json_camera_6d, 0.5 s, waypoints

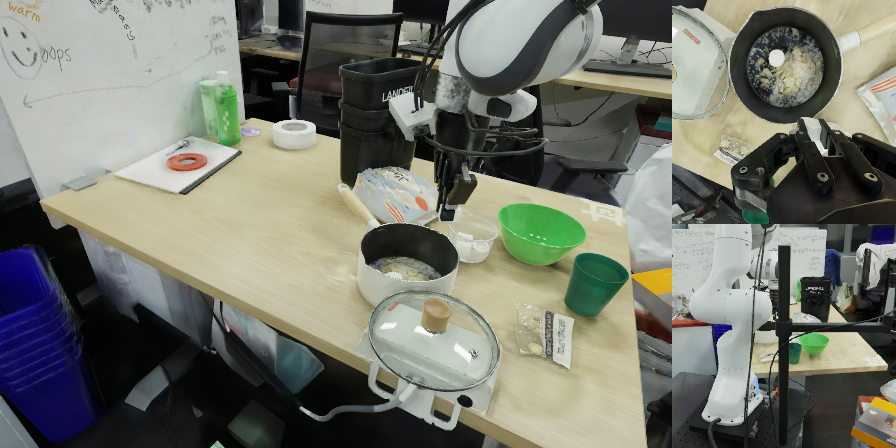R 180 -23 652, -2 85 53, -5 -53 84, 22. Camera 465, 4 -84 -54
{"arm": {"position": [0.180, -0.023, 0.652], "rotation": [-0.998, 0.007, -0.056, -0.051, -0.533, 0.845], "gripper": 0.022}}

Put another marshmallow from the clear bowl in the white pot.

{"arm": {"position": [0.142, 0.033, 0.647], "rotation": [-0.998, -0.005, -0.059, -0.047, -0.545, 0.837], "gripper": 0.022}}
